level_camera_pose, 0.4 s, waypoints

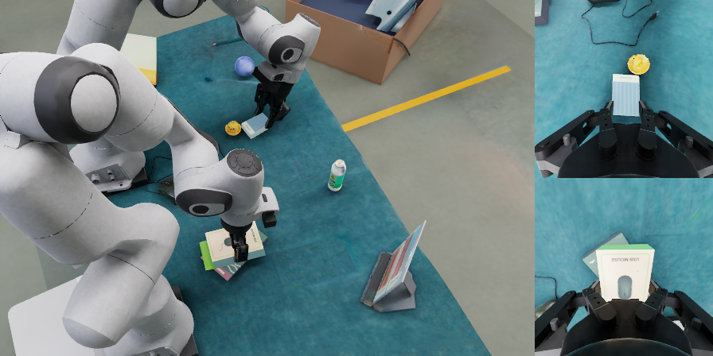R -82 1034 502, -12 99 -4, 28 -1 -96, 85. L -8 1057 936, -38 88 -28, -60 0 80, 44. Camera 1080, 0 83 56, 100 0 0
R480759376488599496528499404085 L498764484462588472440500580044

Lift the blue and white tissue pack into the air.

R480750375487599496527500404085 L498756484462588472440500580030
